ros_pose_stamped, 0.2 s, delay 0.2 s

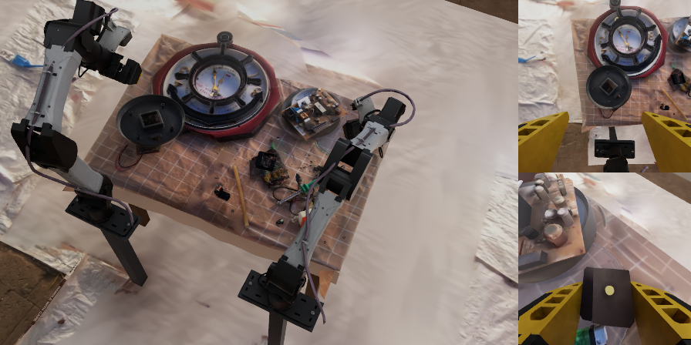R 620 -260 21, 52 50 -70, 71 -70 3, 54. L 270 330 325, 48 1 -88, 2 -100 0, 93. Camera -401 -417 1281, 48 24 -84, 45 -90 0
right_pose: {position: {x: 0.6202, y: -0.2599, z: 0.0214}, orientation: {x: -0.847, y: -0.362, z: -0.364, w: 0.140}}
right_gripper: {position: 0.0542}
left_pose: {position: {x: 0.2703, y: 0.3299, z: 0.3246}, orientation: {x: -0.969, y: -0.011, z: -0.247, w: 0.004}}
left_gripper: {position: 0.0933}

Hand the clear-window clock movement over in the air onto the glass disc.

right_pose: {position: {x: 0.6208, y: -0.2579, z: 0.0173}, orientation: {x: -0.849, y: -0.353, z: -0.364, w: 0.148}}
right_gripper: {position: 0.0192}
left_pose: {position: {x: 0.2703, y: 0.3298, z: 0.3246}, orientation: {x: -0.969, y: -0.012, z: -0.247, w: 0.004}}
left_gripper: {position: 0.0940}
